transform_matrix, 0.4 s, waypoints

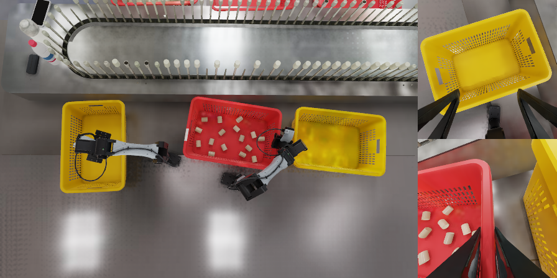R 326 -344 153, 64 26 -73, 19 -97 -18, 21. L -59 507 320, -3 48 -88, 100 7 1, 98. Camera -1 -17 1532, 13 2 -99, 33 -94 2
right matrix: 0.748 0.187 0.636 0.326 0.019 -0.965 0.261 -0.344 0.663 -0.183 -0.726 0.153; gripper: 0.021
left matrix: -0.064 0.998 -0.025 -0.059 0.874 0.068 0.482 0.507 0.482 0.009 -0.876 0.320; gripper: 0.098

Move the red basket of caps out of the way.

right matrix: 0.759 0.184 0.624 0.325 0.021 -0.965 0.260 -0.342 0.650 -0.185 -0.737 0.149; gripper: 0.000
